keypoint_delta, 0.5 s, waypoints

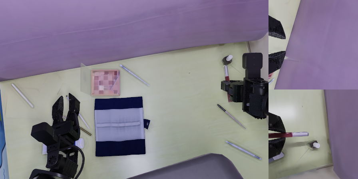R 338 1009 217, -2 92 39, 100 1 4, 13. L -232 978 161, -11 46 88, 91 -30 27, 29. Camera 1127, 0 98 19, 100 0 0

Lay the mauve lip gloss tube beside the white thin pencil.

R382490491416458513387474516 L609494475594449490590470529
